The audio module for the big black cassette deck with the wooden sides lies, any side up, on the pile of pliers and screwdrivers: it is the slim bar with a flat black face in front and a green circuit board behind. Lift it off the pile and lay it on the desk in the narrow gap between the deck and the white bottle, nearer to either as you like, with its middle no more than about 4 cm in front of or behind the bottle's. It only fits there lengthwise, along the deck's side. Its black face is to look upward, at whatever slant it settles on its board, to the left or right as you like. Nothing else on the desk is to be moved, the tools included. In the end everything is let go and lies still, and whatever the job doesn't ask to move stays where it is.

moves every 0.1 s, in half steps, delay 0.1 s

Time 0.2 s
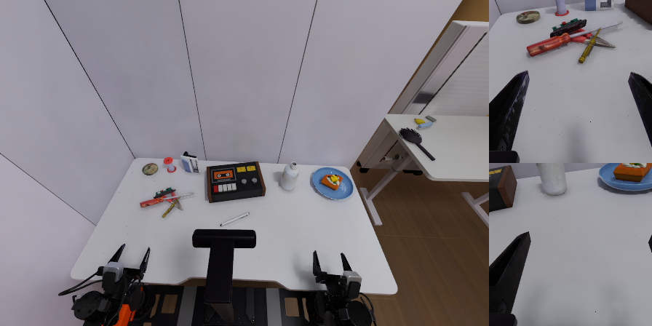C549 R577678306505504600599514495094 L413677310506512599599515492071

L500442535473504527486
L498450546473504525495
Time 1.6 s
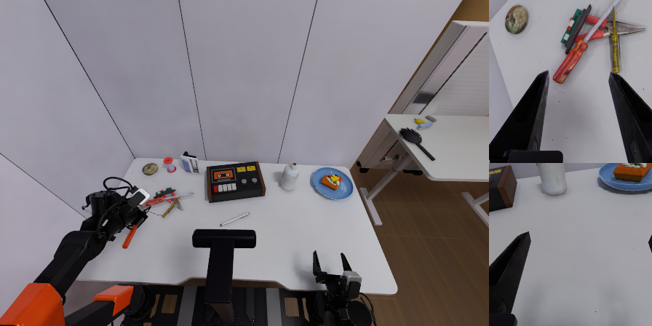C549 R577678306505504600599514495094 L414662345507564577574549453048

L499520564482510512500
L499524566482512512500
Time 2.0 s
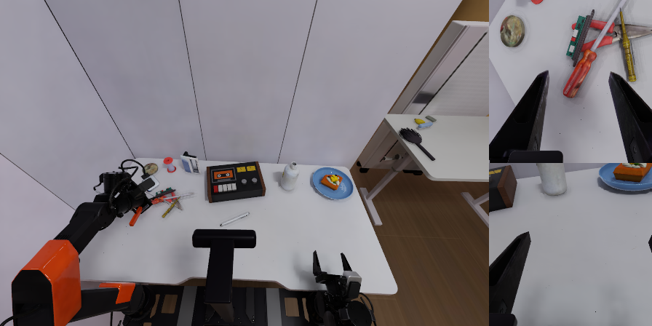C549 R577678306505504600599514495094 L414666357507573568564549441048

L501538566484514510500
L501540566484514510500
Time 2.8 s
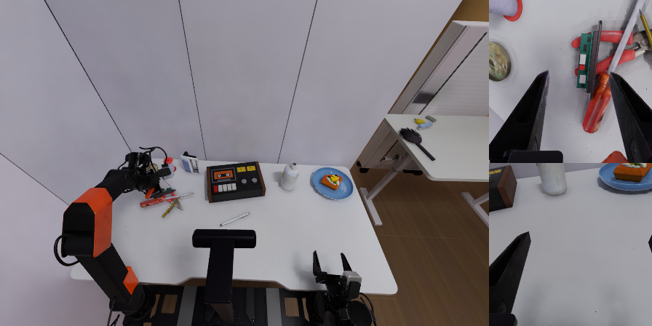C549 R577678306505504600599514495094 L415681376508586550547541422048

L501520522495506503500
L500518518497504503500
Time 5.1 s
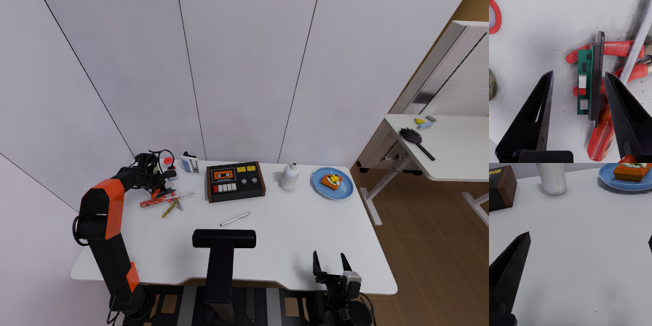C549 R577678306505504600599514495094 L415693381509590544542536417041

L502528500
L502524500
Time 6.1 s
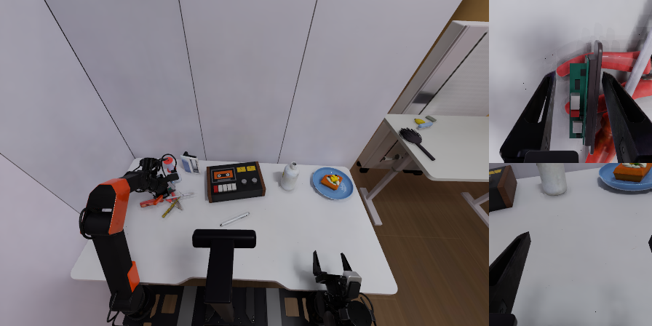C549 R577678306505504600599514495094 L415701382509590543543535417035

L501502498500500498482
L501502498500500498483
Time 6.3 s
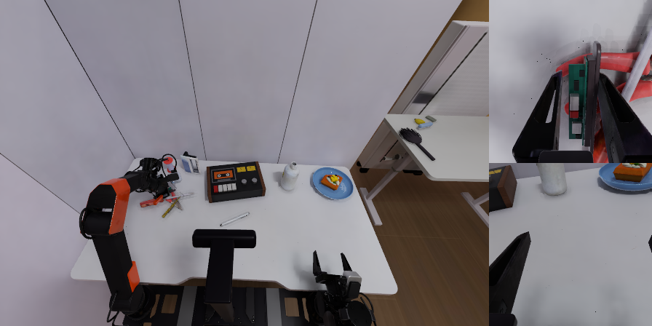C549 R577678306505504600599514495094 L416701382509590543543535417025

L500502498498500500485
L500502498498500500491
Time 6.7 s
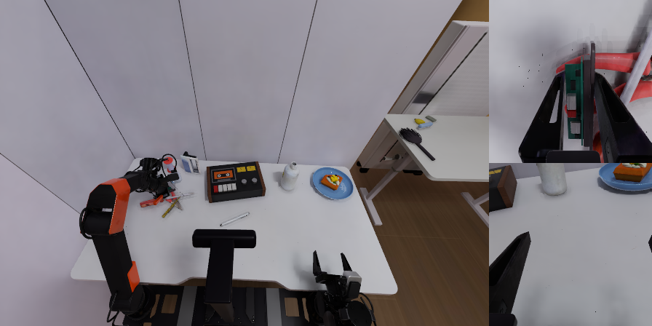C549 R577678306505504600599514495094 L416701382509590543543535417022

hold
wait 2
L500472502
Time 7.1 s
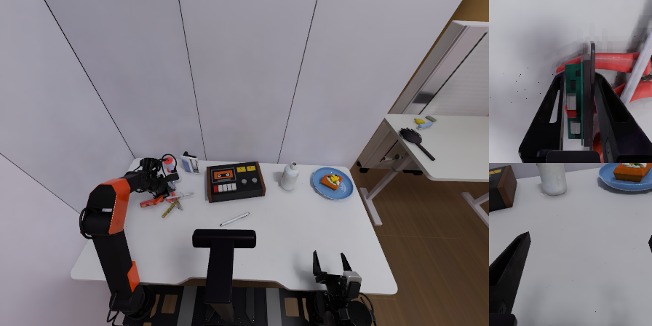C549 R577678306505504600599514495094 L416701382509590543543536417022

L501446504
L520430516503494495490
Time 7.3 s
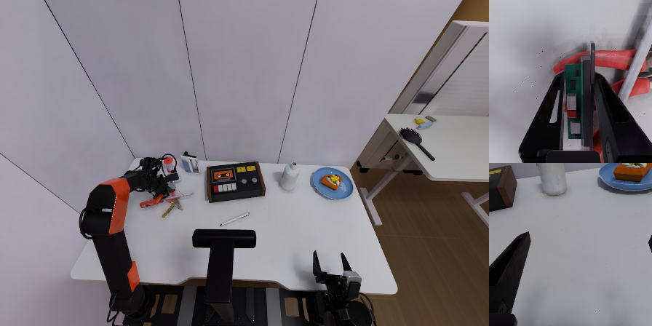C549 R577678306505504600599514495094 L416700381509591541543533416022

L539426524508490490490
L548434521509492488490
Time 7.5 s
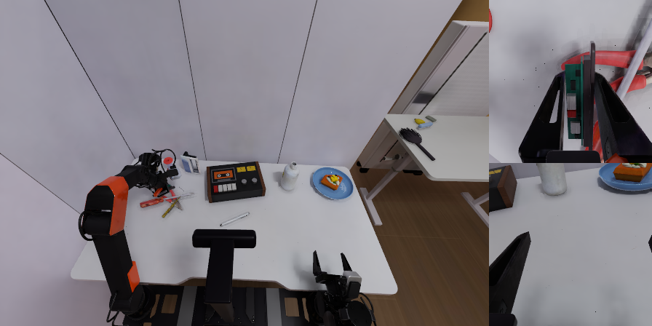C549 R577678306505504600599514495094 L418694382510591541547532418022

R503482512498502509460 L556446520507490484490
R507464523494504518460 L564454520506488480490
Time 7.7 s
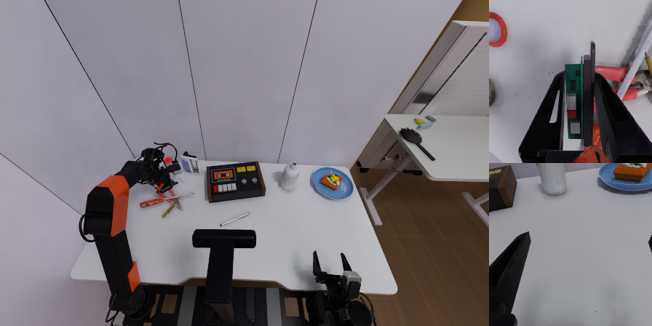C549 R577677306505504600599515494087 L422689384512589543552531420022

R509454531491506521466 L573458522505488478490
R500456545487502522485 L576466517503488477490
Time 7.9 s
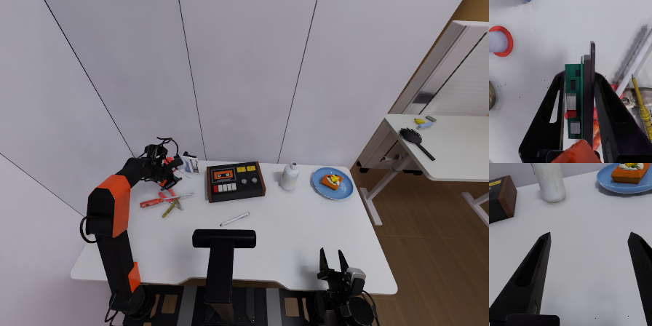C549 R578673308507505600597522492056 L428684386516588546558529424022

R499456556487502524495 L577470513503490477490
R499462558487502522500 L572472510503490479490
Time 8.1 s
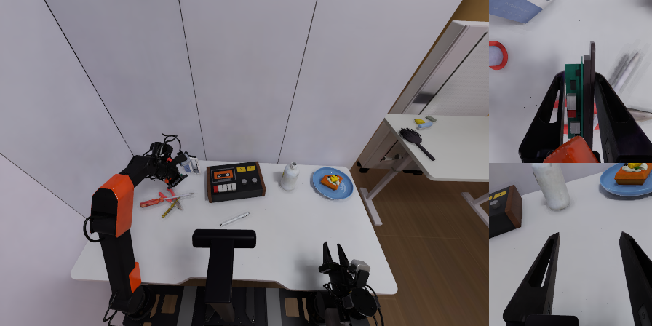C549 R578668312508507599595530491046 L435681387520586547565524428022

R486472563486498520500 L572474508501490477490
R473476568486494520500 L573476505498492476490
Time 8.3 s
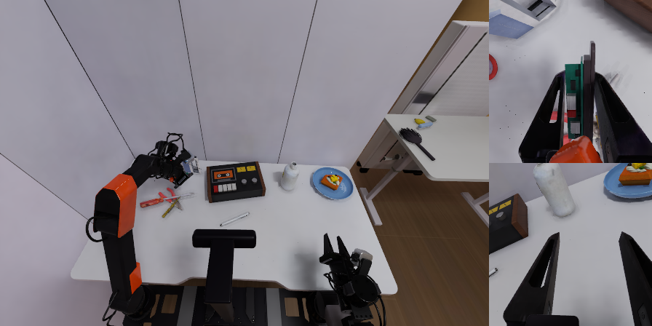C549 R579664317508511599592537488046 L441679388525584548570519431022

R455480570486486518500 L575476505498492476490
R466492547490488509500 L548484503501496487490
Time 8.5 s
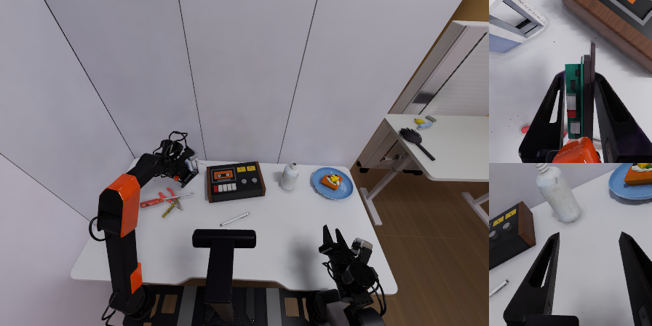C549 R577661323506514599589543489046 L448677388530583548574512433022

R463496542491492506500 L549484499499496486490
R451494545493492512500 L559482496497490480490
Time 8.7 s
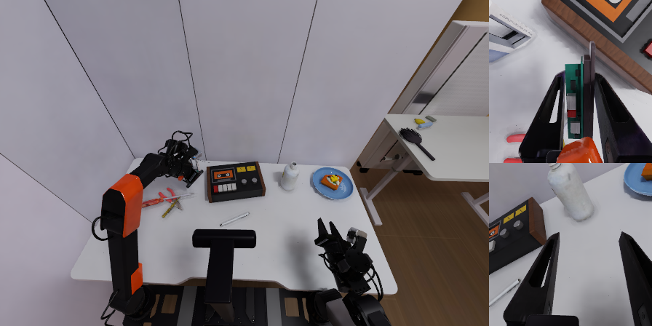C549 R574660327503517599588546489046 L453676388533582547575508435022

R429490554491482512500 L575478497496492476490
R453500538491488506500 L551484498499498486490
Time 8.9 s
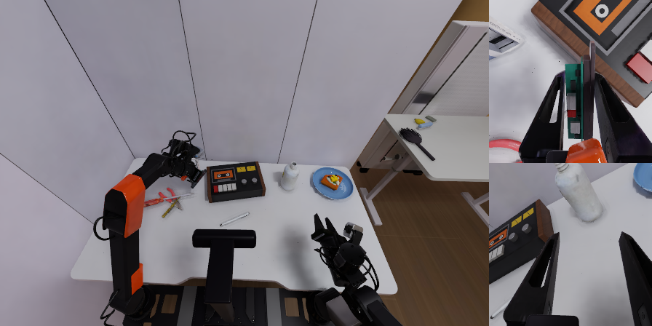C549 R569658331499518598586550491046 L458675388536580547579501438022

R452502530493490506500 L549486497499496486490
R439502529494490508500 L560484492495492479490
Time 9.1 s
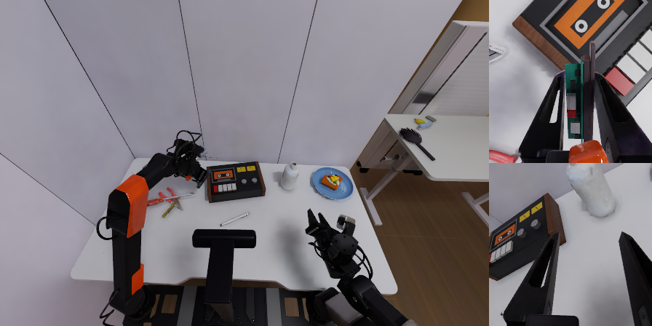C549 R565658335496521598585552493046 L463674387539579547580496440022

R421498533496486507500 L573482489494494477490
R416506528493484506500 L577484486493494477490
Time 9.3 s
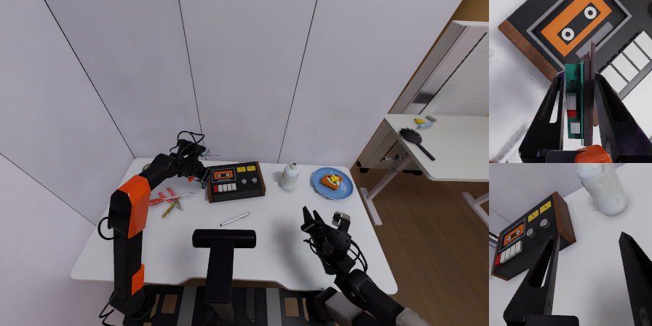C549 R560657337492521598583555495046 L468673386543577546581488443022

R415510522493484506500 L574486484493494477490
R414508520493486506500 L574486482493494477490
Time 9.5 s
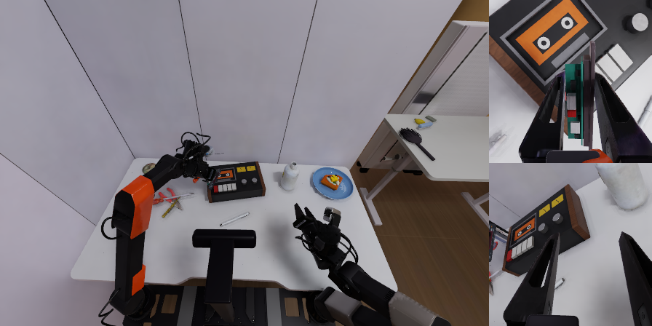C549 R553657340488522597582557497046 L475672385548575545582480446022

R442508514495490503500 L549488488494498485490
R440510508497492503500 L548490485494500485490
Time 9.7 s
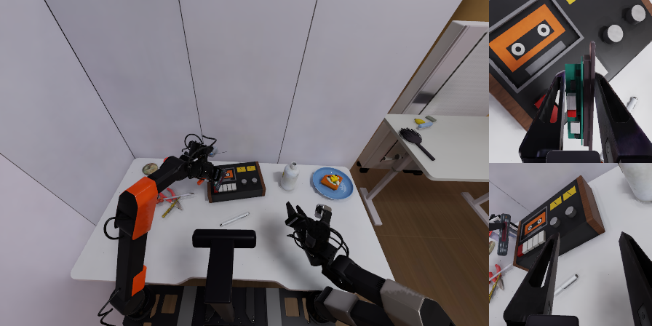C549 R546658341483523596581559499046 L482671383552573544582473449022

R432510506497492505500 L556490483491494480490
R415510504497486505500 L566488476489494478490
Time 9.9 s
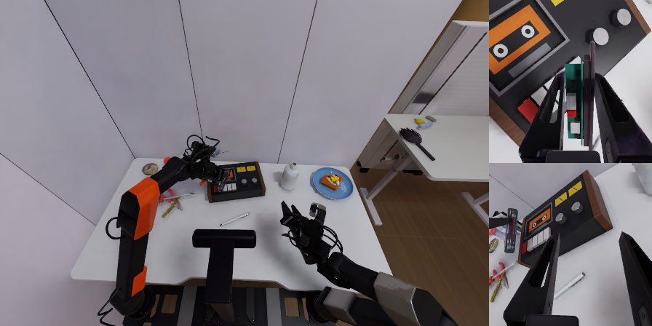C549 R541658342482523595579561500046 L485670382555571543581467452022

R441512504496490501500 L548494478493500487490
R443514501496492501500 L547494481493500487490
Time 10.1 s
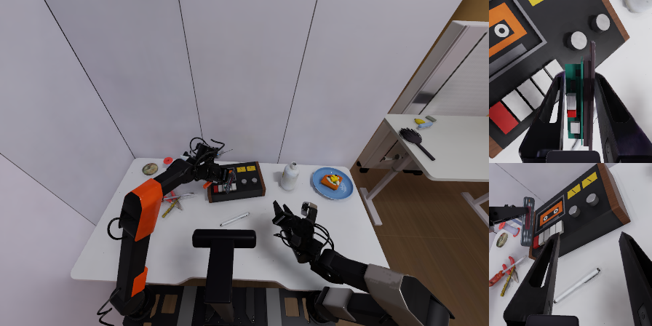C549 R534659342478524594578562503046 L491670380559570541580460455022

R436512501497494503500 L554490477490496482490
R428514499497492503500 L558490474490496482490
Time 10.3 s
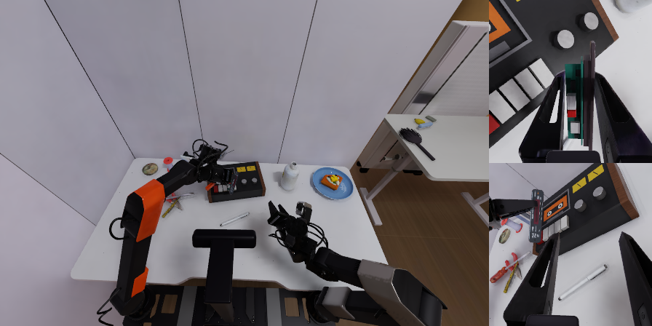C549 R530659342476524594577563503046 L495670378561568540579455458022

R442514499496492501500 L546492477492500485490
R459514510498494500500 L537494481491500490490
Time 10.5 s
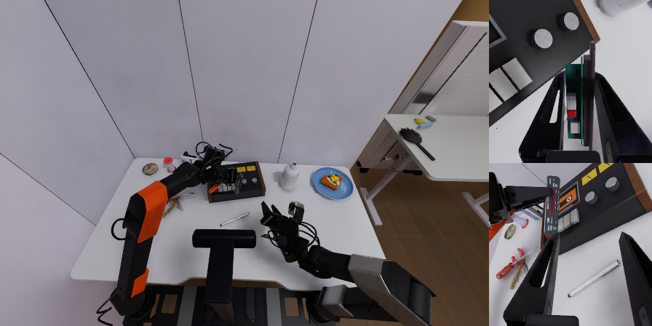C549 R524660342473525593577564505046 L500669376564566539576449460022

R473510517 L533494484491498490490
R480512519 L533492484494500491490
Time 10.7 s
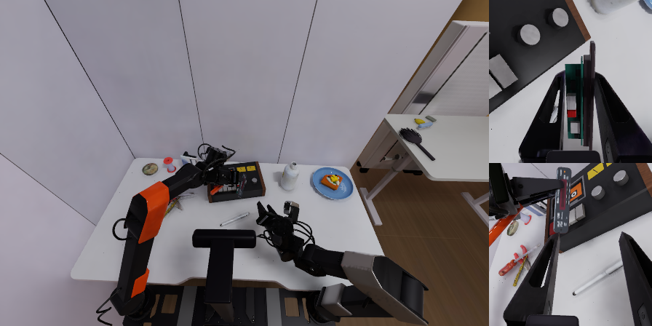C549 R521661343472525593576565506046 L503669375566565537575445463022

R486510518 L527492485496500491490
R490508517 L520492489496500493490
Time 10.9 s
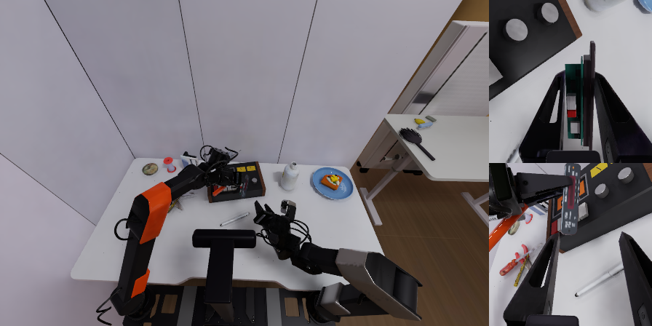C549 R519662344471525592576565506046 L506669373568565536574442465022

R491506514 L518492490497500495490
R491506512500500502500 L516494490497500495490
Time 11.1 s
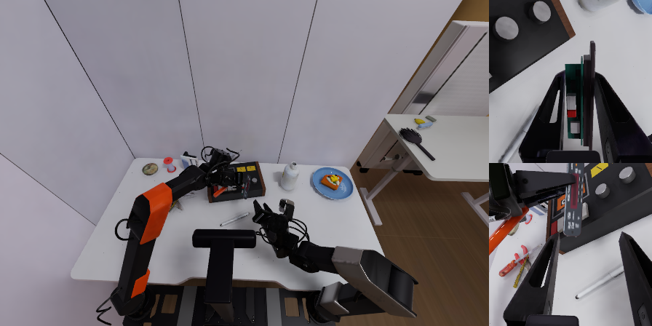C549 R518663346471525592576565506046 L507669372569564535573440466022

R491504512 L518492490499500494490
R491506512 L517492492497500495490
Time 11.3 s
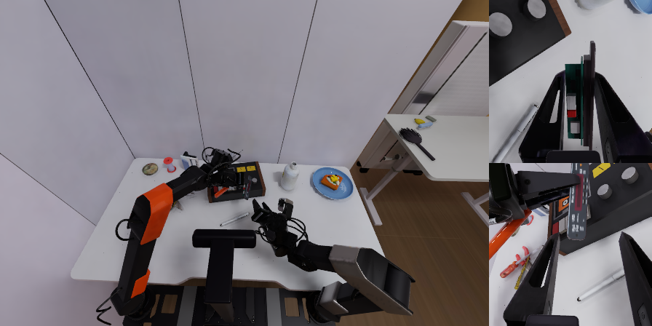C549 R517663347471525592575565506046 L508669371569563534572439467022

R494504510 L513494493
R496502507 L507494496
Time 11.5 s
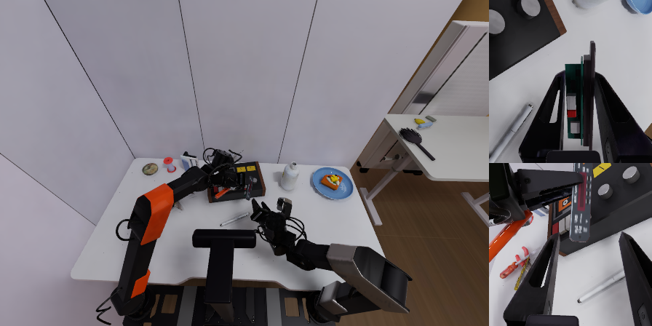C549 R516664348471525592575565506046 L510668371570563534571438468022

R499500504 L506494499
L504494499
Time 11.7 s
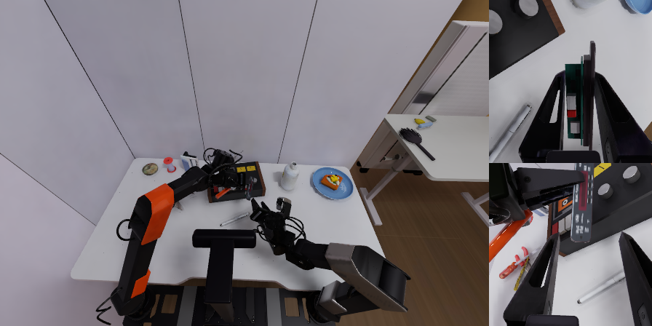C549 R516664348471525592575565506046 L510668371570563534571437468022

L504494499
L504494499
L504494499
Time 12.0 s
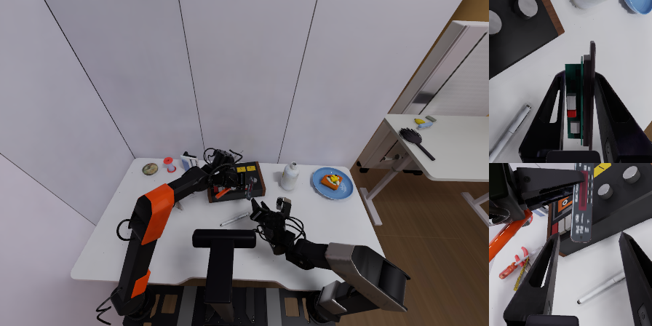C549 R516664348471525592575565506046 L510668371570563534571437468022

hold
hold
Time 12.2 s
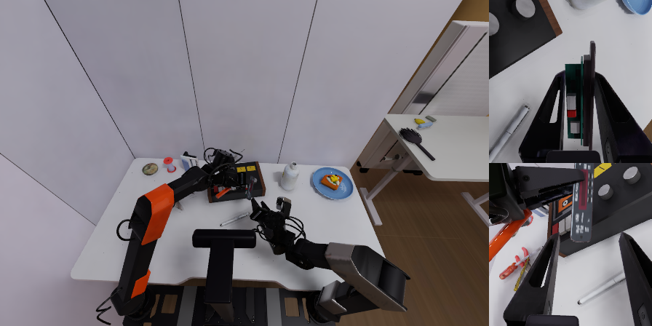C549 R516664348471525592575565506046 L510668371571562534571437468022

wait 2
R487508513
R477516524499500502500
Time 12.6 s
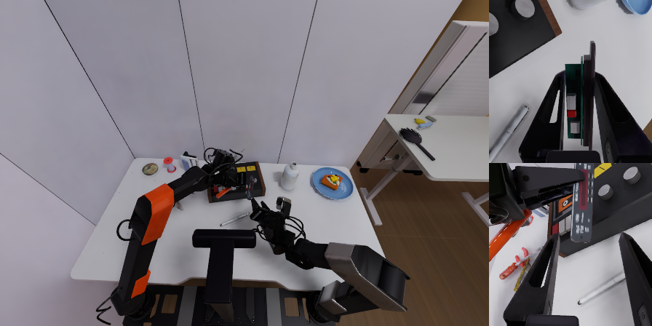C549 R516664349471525592575566506046 L511668371571562534571437468022

R477522524
R482524521496502499500
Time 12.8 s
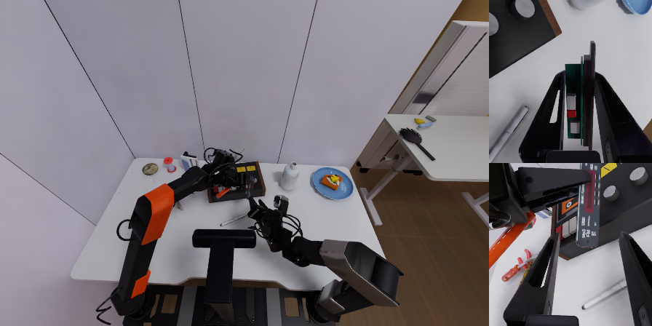C549 R514664351471524592575566506046 L511668371571562534571437468022

R486520518
R487516515
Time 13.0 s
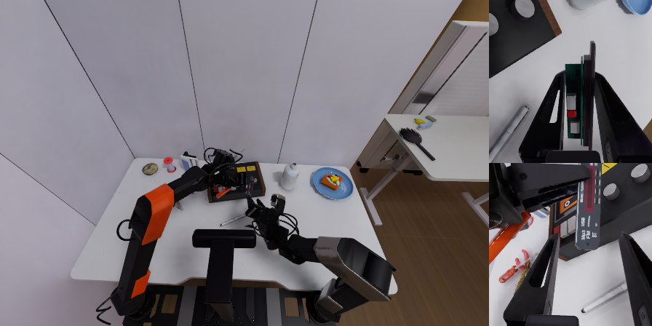C549 R512666353471525592575566505046 L511668371571562534571437468022

R489516513
R492510508
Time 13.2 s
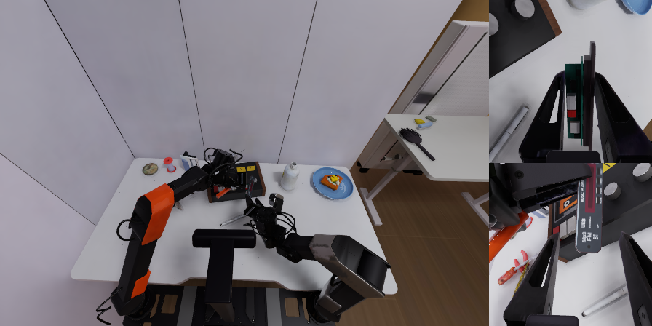C549 R511667354471525592575566505046 L511668371571562534571437468022

R494510508
R494508510
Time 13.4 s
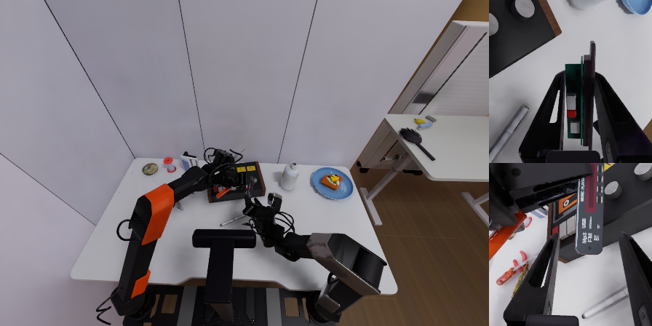C549 R510668355471526592575566505046 L511668371571562534571437468022

R492510510
R494510508
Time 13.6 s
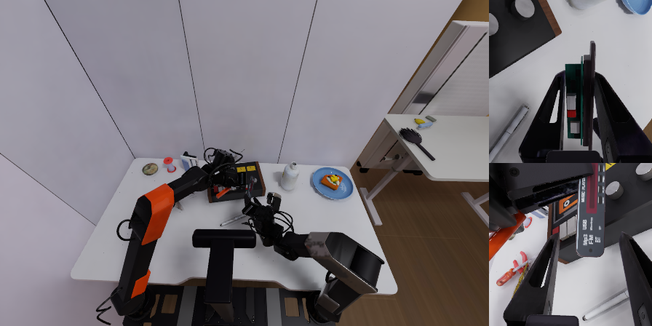C549 R509669356471525592575566505046 L511668371571562534571437468022

R497508505500500500491
R499504502500500500491
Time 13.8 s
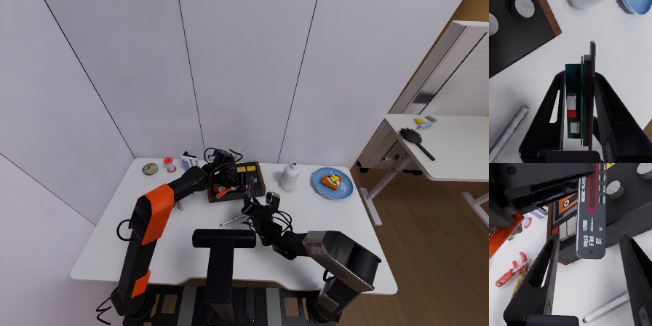C549 R509669356471525592575566505045 L511668371571562534571437468022

R500502500500500500482
R501504498500500500482
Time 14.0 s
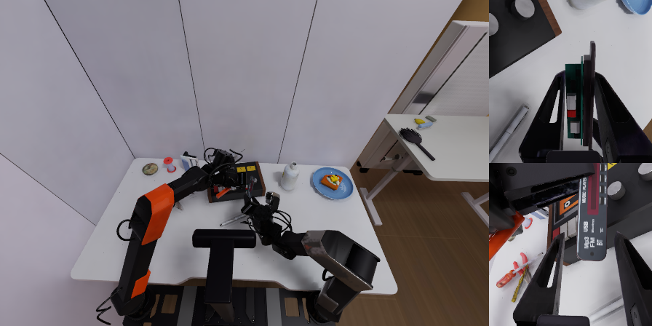C549 R509669357471525592574567505035 L511668371571562534571437468022

R502504500500500500482
R500502498500500500484
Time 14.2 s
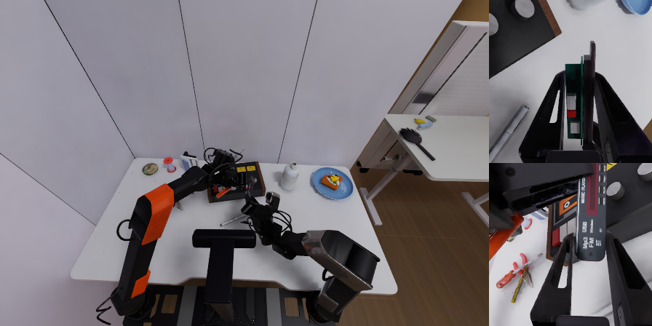C549 R509669357471525593574567505023 L511667371571562534571437468022

R498500499500500500485
R500500498500500500491
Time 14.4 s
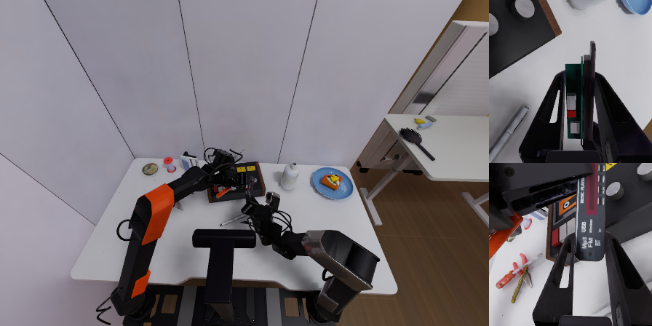C549 R509669357471525593574567505022 L511667371571562534571437468022

R502502500500500500491
R500500500500500500491
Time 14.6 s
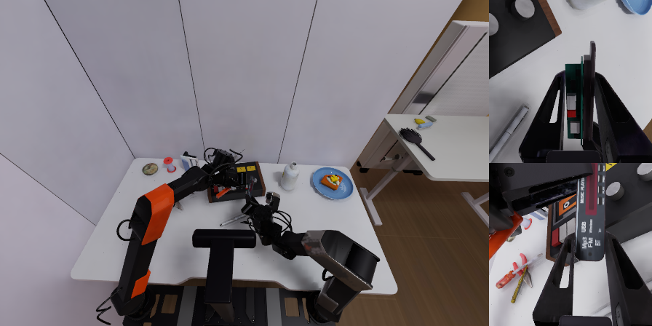C549 R509669357471525593574567505022 L511667371571562534571437468022

hold
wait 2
L500502500500500498522
